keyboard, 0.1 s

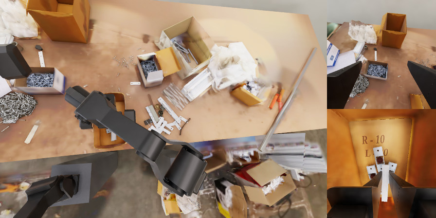R -105 594 81, 1 100 0, 100 -1 8, 10. L -336 339 188, -19 63 75, 97 0 24, 86. Camera 630, 17 96 23, 98 -17 0

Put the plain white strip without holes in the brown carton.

R> x4 L> d1 r1 w1
